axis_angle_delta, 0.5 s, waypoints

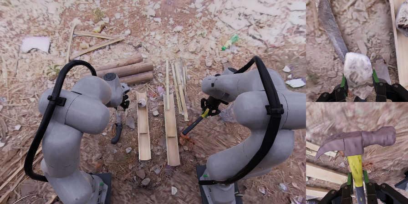R 363 -348 152, -21 27 -94, -80 -60 0, 25. L 478 189 95, -1 -1 -100, -15 -99 1, 50. Camera -157 2 1194, 52 -3 -85, -7 -100 -1

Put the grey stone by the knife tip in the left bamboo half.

right position: 1.0 3.5 0.7; rotation: 0.00 -0.01 -1.00 32.9; gripper: 0.0
left position: -4.3 -9.9 -0.5; rotation: 0.06 -0.02 1.00 6.2; gripper: 1.0
